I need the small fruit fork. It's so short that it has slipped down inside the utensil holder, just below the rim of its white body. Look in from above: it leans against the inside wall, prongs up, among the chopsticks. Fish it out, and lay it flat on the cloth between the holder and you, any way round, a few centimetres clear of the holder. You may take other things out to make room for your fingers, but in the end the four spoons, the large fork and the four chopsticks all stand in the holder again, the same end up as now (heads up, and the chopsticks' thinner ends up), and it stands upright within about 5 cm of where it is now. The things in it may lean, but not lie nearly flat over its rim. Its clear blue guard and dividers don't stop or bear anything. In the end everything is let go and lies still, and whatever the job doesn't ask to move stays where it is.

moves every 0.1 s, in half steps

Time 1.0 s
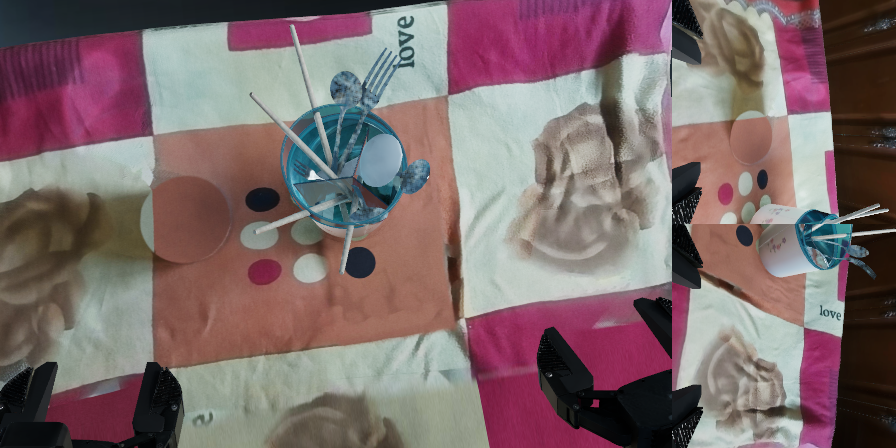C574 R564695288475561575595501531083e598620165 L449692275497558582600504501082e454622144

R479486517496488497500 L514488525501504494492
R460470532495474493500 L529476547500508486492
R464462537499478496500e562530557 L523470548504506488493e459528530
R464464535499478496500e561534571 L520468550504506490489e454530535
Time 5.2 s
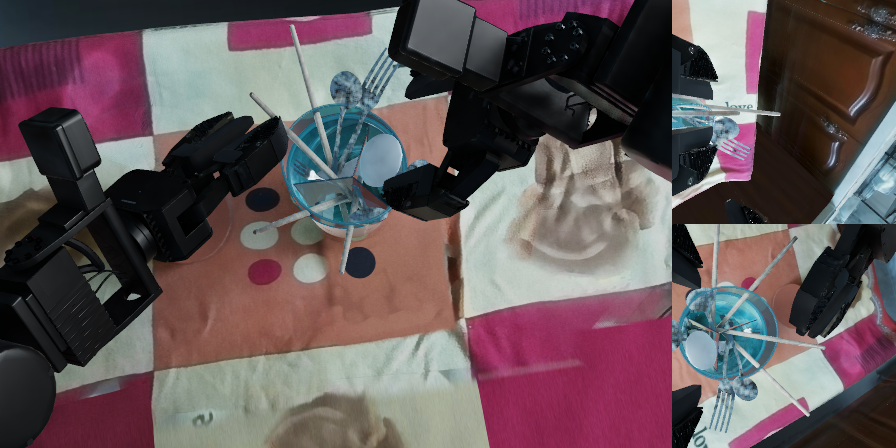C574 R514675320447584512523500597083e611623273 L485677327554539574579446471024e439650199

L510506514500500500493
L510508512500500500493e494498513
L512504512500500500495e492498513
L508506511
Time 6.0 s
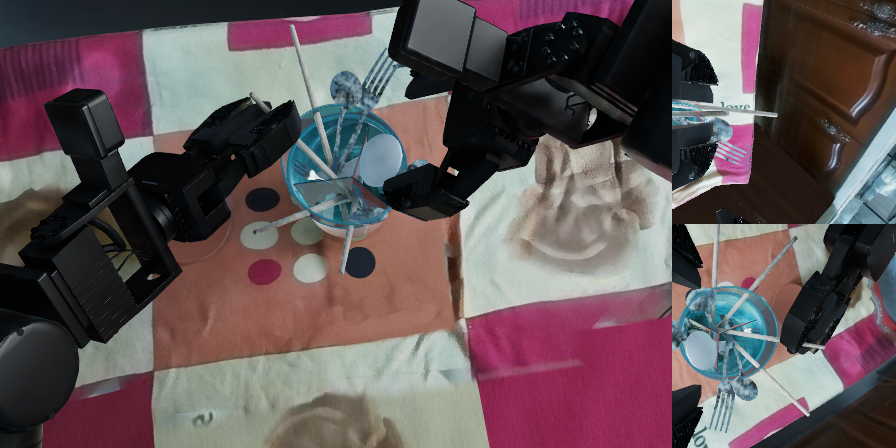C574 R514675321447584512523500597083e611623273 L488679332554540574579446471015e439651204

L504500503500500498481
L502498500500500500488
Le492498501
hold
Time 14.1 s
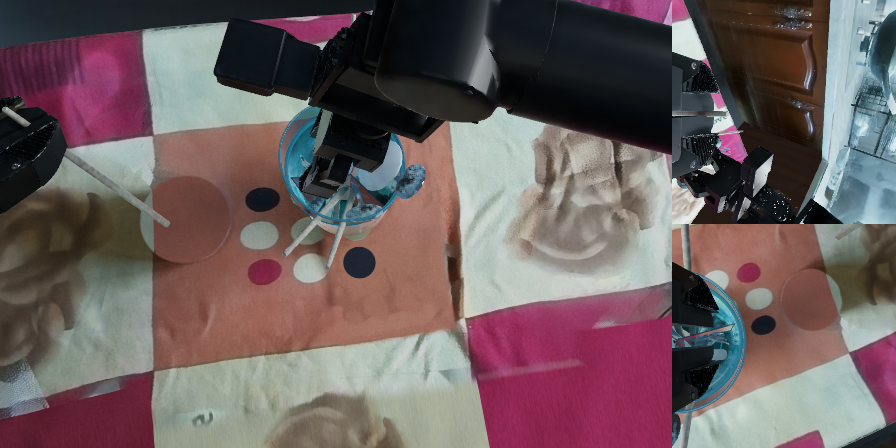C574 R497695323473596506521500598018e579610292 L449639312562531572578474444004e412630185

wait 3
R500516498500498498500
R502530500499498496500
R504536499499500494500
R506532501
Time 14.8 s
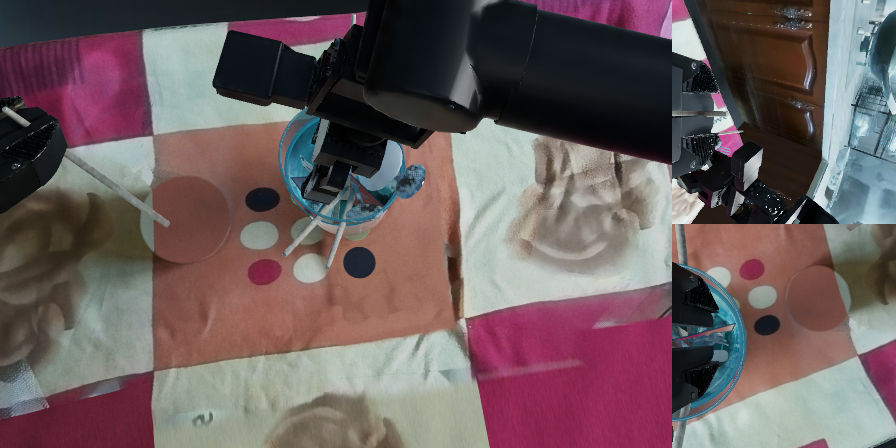C574 R498700323475597505520500598018e578611291 L449639312562531572578474444004e412630185

R504524501498500498500
R502520500e493490505
R500516502e493488505
R503516507
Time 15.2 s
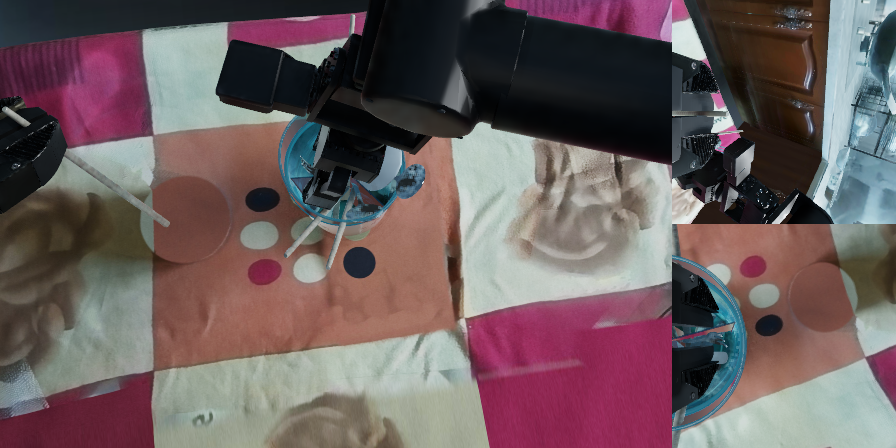C574 R498704323476597505520501598018e577610292 L449639312562531572578474444004e412630185

R502516502
R500516498
R501516496
R503514496
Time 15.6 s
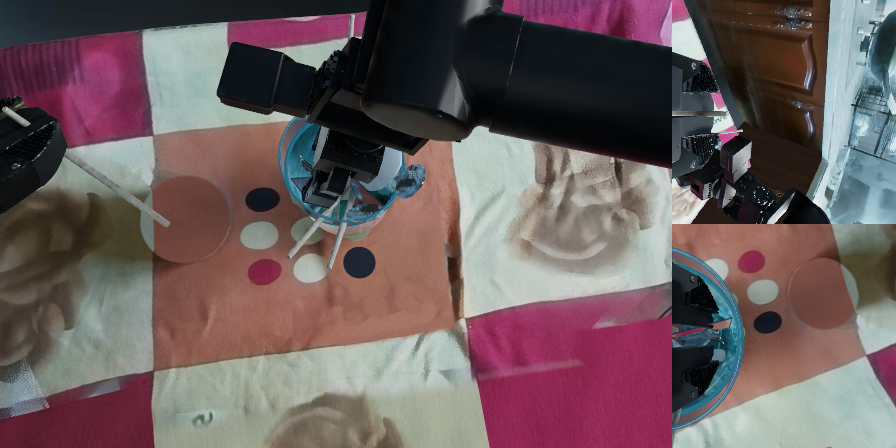C574 R498706323475597505520500598017e576611291 L449639312562531572578474444004e412630185

R505512497500500498484
R505512497500500498484
R505508497498500498490
R505506497498500498492
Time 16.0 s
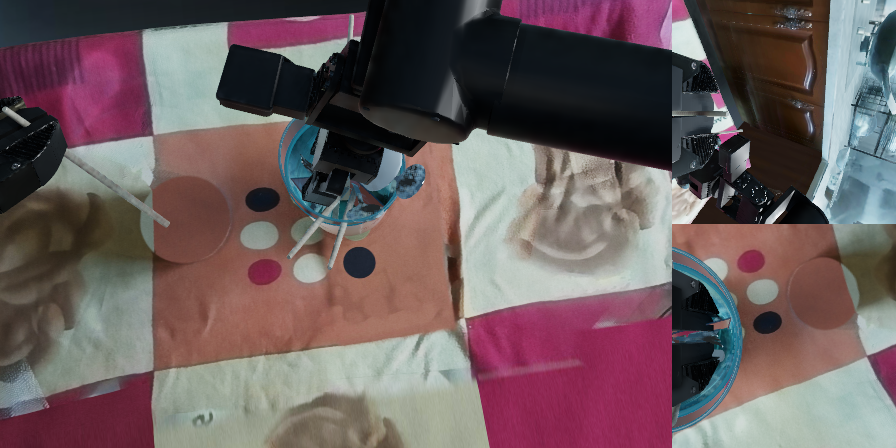C574 R497706323475597505520500598010e576611291 L449639312562531572578474444004e412630185

R505506497500500498492
R507506497500502498492
R507506497
R505506497
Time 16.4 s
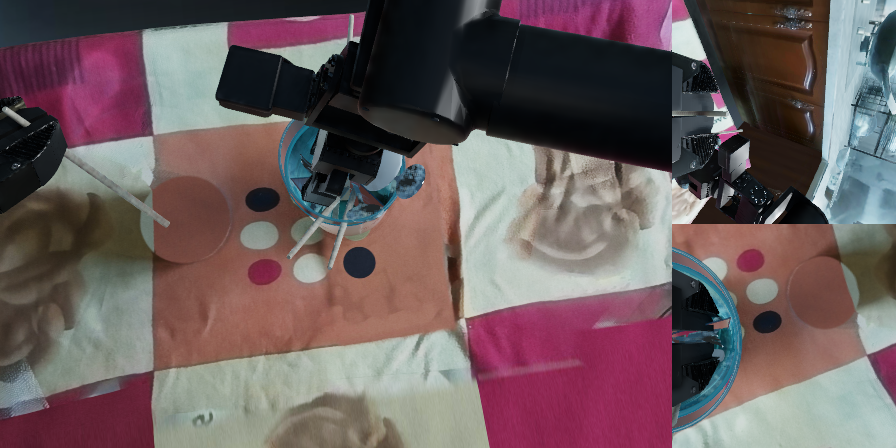C574 R497706323475597506521500598010e576611291 L449639312562531572578474444004e412630185

R505506495
R507506497
R507506497
R507506497
R505506495
R505506495
R505506497
R505506497
R507506497
R507506497
R505506497
R503488496499500504492
R503472496500500510492
R493456503504500515492
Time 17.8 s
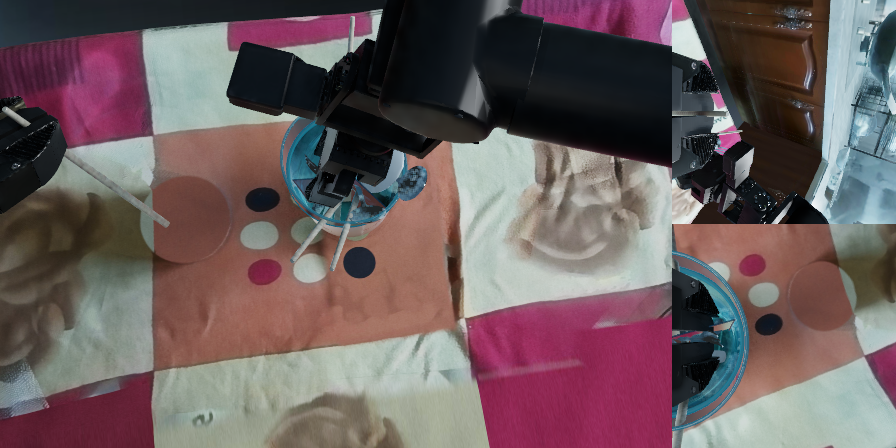C574 R498704323472596506521501598010e580611291 L449639312562531572578474444004e412630185

R483446505506500515492
R473436506504498513492
R470428507502498511492
R470412511
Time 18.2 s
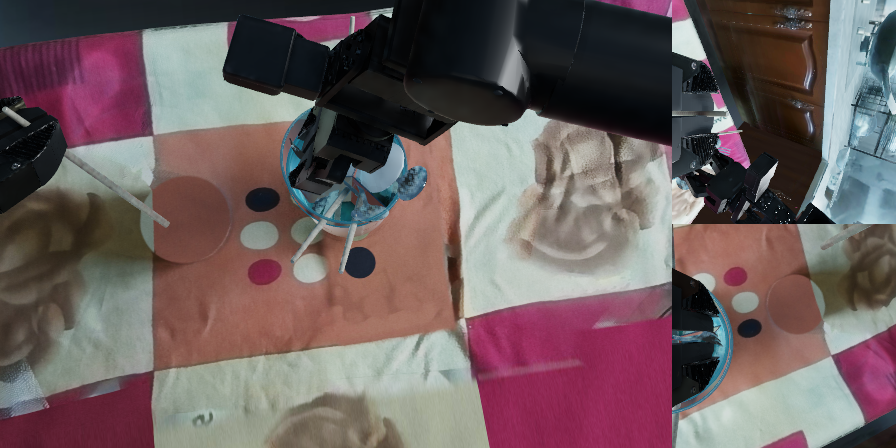C574 R494691323465593506520501598010e583608292 L449639312562531572578474444004e412630185

R471400514502500500492
R480388511502500490492
R494384509499500484492
R498426512501500492492e471444518
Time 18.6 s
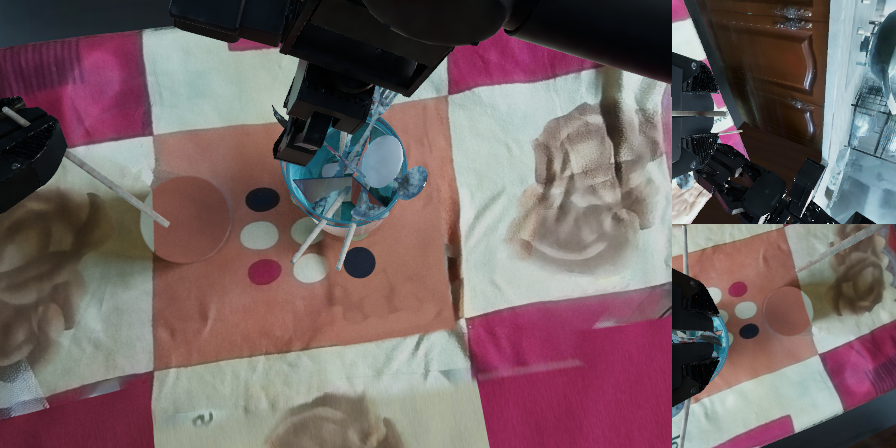C574 R492672323471596505520501598010e576599296 L449639312562531572578474444004e412630185

R496470513e495472507
R505500509
R499498504
hold
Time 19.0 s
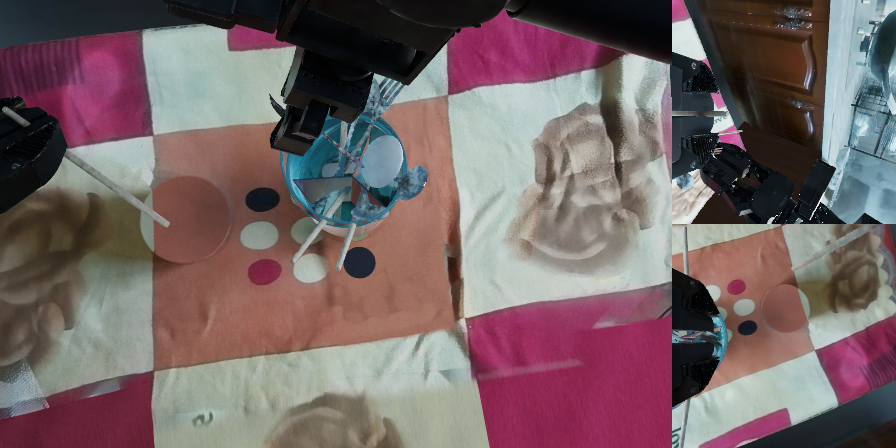C574 R492670324471596506520500598010e576595297 L449639312562531572578474444004e412630185

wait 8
R508472491498492498492
R513444480499482496492
R515434482503478494492
R519442473503478494492e517420507
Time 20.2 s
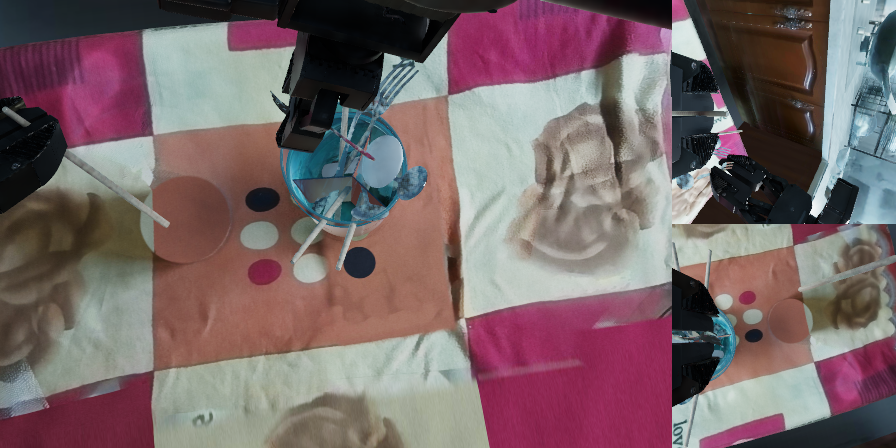C574 R494660320473596501508501600010e577587298 L449639312562531572578474444004e412630185

R522444463501476494492e522416504
R525448472503476494492
R525464457503474496492 L524498512502502502496
R528478442500470498492 L549496524501502504496
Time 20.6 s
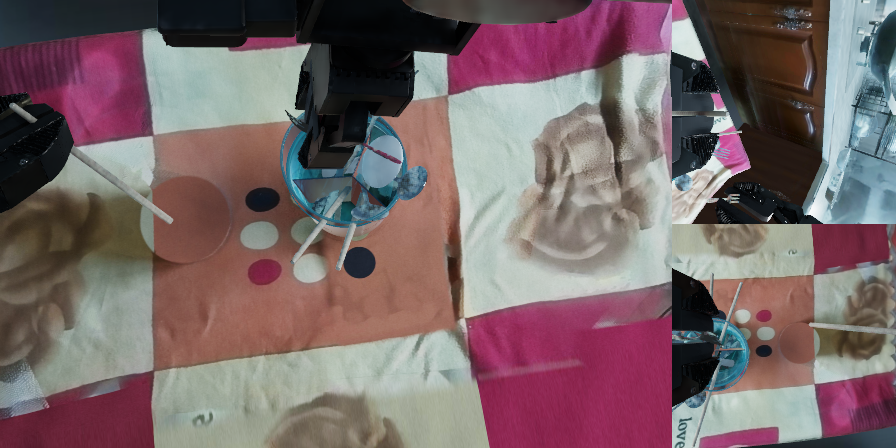C574 R498651312476597498491500600010e582574298 L451640313562532572579475444004e412631186

R523488445500474498492e530452493 L551494520501502504496
R523496445500478498492e528456490 L547492520503502505496
R530502442502476498492 L547494522
R532506430500474498492 L553494523501502504496
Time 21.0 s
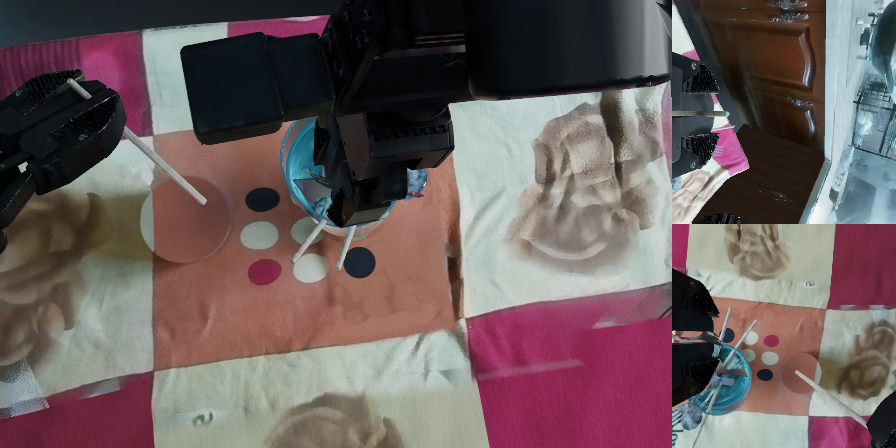C574 R502650302477597495476500597010e588568297 L459639317561533572579477443004e412633191

R520506455500484500492 L534494514
R517506456500482500492 L536492514
R523510443500476500492e522482491 L543496521502502502496
R528512428498474498492e522482491 L555494521504504503496
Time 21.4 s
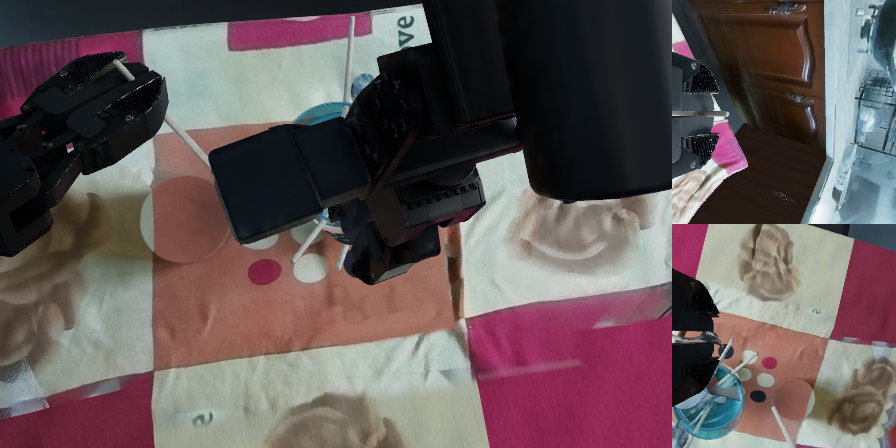C574 R507651290479597491460499592010e592566296 L468639321561534572579480443004e413635199

R531522436498472498492 L559492526503502505496
R526534437498466498492 L564492529503502507496
R522530451498476498492 L551490520
R516542462505482493492 L547494520504502503496
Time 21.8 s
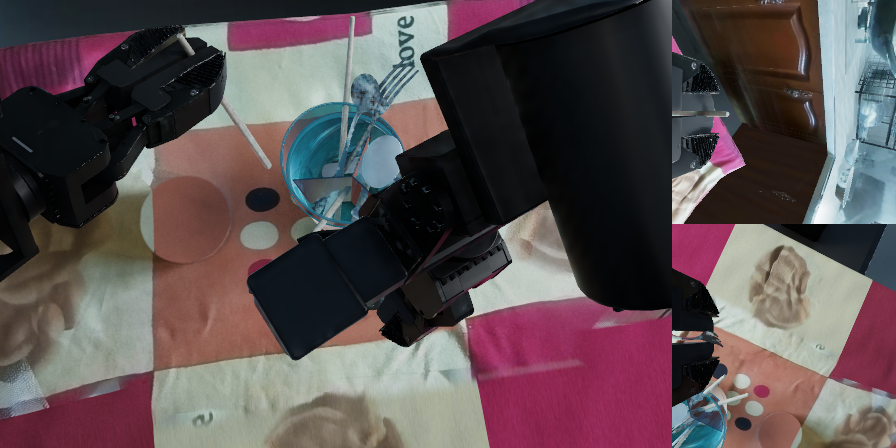C574 R511657280482598489444499583010e593566295 L479638326560534572580483442004e416638207

R513558470512480488492 L551500524501500504496
R514560466508480487492 L549500520501502504496
R509562481508484487492 L530512513
R505570495512486488492 L515528507
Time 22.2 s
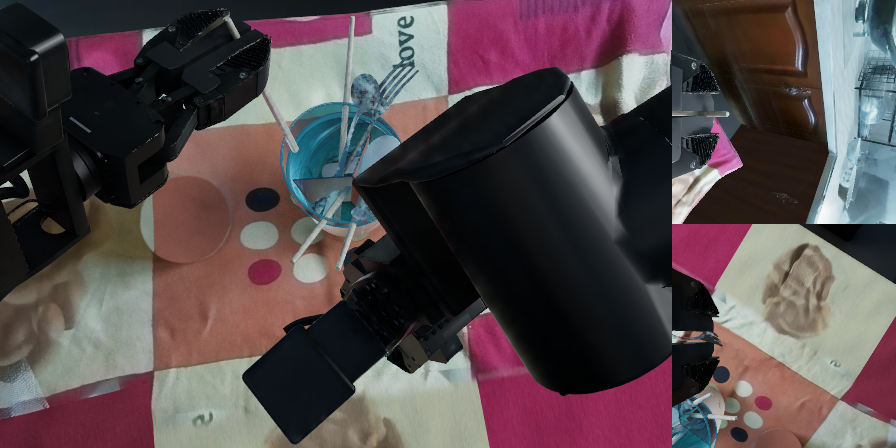C574 R512669276491600496434497575010e583569298 L486639330559535573580486441004e419640212

R505576497510486487492 L512538502
R507548497506492491492 L508528499
R504548499506492491492 L507528497
R499564504510488489492 L506532499
